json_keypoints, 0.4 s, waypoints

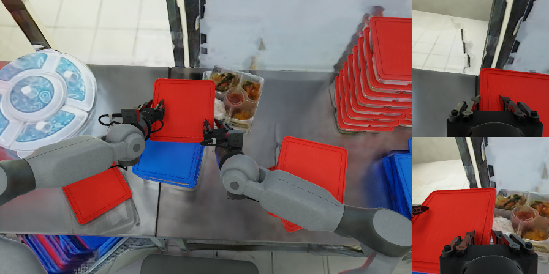R 626 -12 245, 76 30 -58, 24 -95 -18, 32. L 683 166 246, 80 -9 -59, 1 -99 17, 37. Camera 117 -35 1261, 41 3 -91, 7 -100 0
{"right": {"points": [534.7, -47.9, 314.6, 619.3, 12.7, 249.5, 631.9, -36.8, 240.4]}, "left": {"points": [586.4, 176.3, 316.1, 683.2, 137.8, 250.2, 682.4, 193.6, 240.8]}}

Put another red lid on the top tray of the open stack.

{"right": {"points": [543.5, -59.1, 311.2, 629.6, -1.0, 246.0, 640.5, -49.1, 236.9]}, "left": {"points": [602.2, 150.6, 311.5, 697.0, 108.2, 245.4, 698.9, 161.8, 236.2]}}
